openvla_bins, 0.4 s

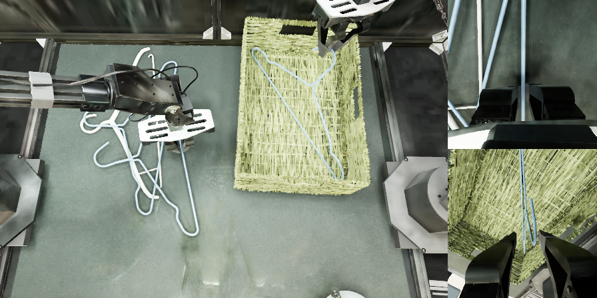R 198 -189 601, -18 43 88, 86 -36 36, 23. L -99 -3 734, -1 34 94, 97 -21 8, 3. Camera 710, 1 -33 -94

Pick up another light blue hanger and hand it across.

130 122 112 128 128 129 199 127 124 114 128 128 128 0
